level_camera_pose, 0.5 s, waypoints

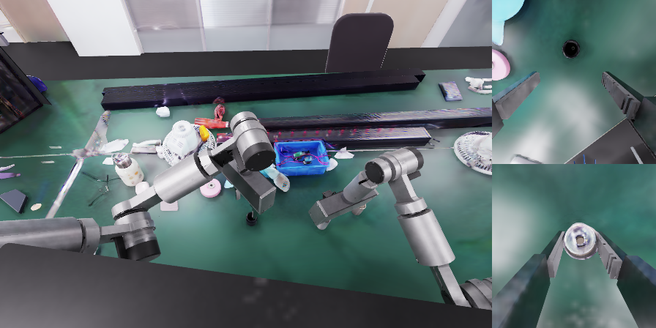R 242 680 317, -6 99 13, 92 0 39, 31. L -2 599 321, 0 100 0, 62 0 -78, 69. Base. Head 8 52. Camera 740, 0 79 62, 100 0 0
R561670329494599513592500539031 L499650330500600500562500422069 B500500500 E500500

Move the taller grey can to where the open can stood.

R560672329494599513592500539056 L499650330501600500562500422070 E500499
